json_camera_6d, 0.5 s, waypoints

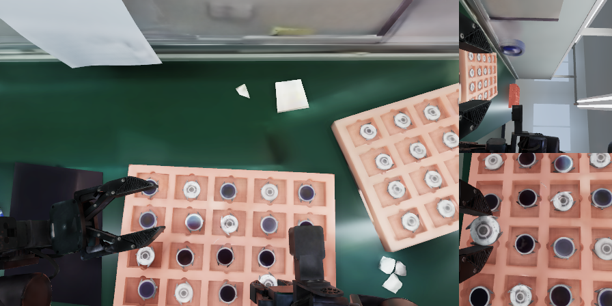R 79 269 615, -18 20 96, 98 6 18, 41. L -117 86 492, 97 -24 -3, 23 95 -23, 63. Camera 785, 2 -24 -97
{"right": {"position": [0.079, 0.269, 0.615], "rotation": [0.020, -0.978, 0.210, 0.983, 0.058, 0.176], "gripper": 0.041}, "left": {"position": [-0.117, 0.086, 0.492], "rotation": [-0.080, -0.221, -0.972, 0.227, 0.946, -0.233], "gripper": 0.063}}

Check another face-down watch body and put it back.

{"right": {"position": [0.088, 0.323, 0.666], "rotation": [0.064, -0.978, 0.198, 0.998, 0.067, 0.010], "gripper": 0.030}, "left": {"position": [-0.117, 0.086, 0.492], "rotation": [-0.079, -0.221, -0.972, 0.226, 0.946, -0.233], "gripper": 0.063}}
